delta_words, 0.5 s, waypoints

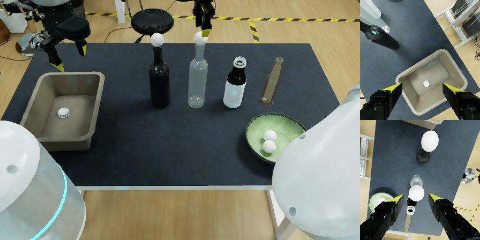R 69 486 770, 0 100 -1, -26 1 97, 52. L -304 537 686, 0 100 0, -50 0 -87, 81. Camera 789, 1 75 66, 100 -1 0

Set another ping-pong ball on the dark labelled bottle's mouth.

R left 1 up 22 away 1 tipaway 0 open 1 L right 0 tipaway 0 open 1
